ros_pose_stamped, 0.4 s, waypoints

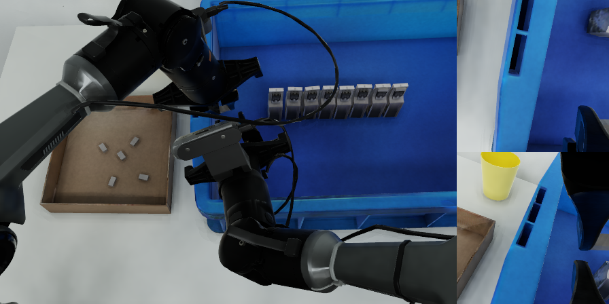R 296 38 170, 93 14 -34, 23 -94 26, 29. L 325 51 186, 22 -20 -96, 21 -95 25, 15. Camera -19 -1 715, 45 7 -89, 3 -100 -6
right_pose: {position: {x: 0.2958, y: 0.0379, z: 0.1704}, orientation: {x: 0.800, y: 0.173, z: 0.573, w: 0.038}}
right_gripper: {position: 0.0288}
left_pose: {position: {x: 0.3249, y: 0.0513, z: 0.1862}, orientation: {x: 0.982, y: 0.119, z: 0.098, w: 0.113}}
left_gripper: {position: 0.0154}

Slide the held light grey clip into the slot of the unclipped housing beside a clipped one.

right_pose: {position: {x: 0.3008, y: 0.0413, z: 0.1730}, orientation: {x: 0.799, y: 0.178, z: 0.573, w: 0.037}}
right_gripper: {position: 0.0290}
left_pose: {position: {x: 0.3250, y: 0.0510, z: 0.1879}, orientation: {x: 0.981, y: 0.118, z: 0.100, w: 0.115}}
left_gripper: {position: 0.0117}
